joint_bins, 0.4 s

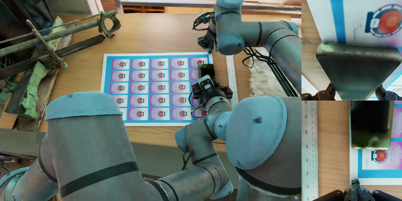R joints 94 -43 71 -123 -90 -1, 774 -142 16, 11 1 -99, -10 100 0, 0. L joints 27 -46 101 -168 -45 -58, 601 -136 18, 76 7 -64, -10 100 0, 72. Camera 196 6 802, 37 10 -92, 12 -99 -6

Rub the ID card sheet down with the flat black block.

128 128 128 128 128 128 0 131 131 123 127 127 132 89
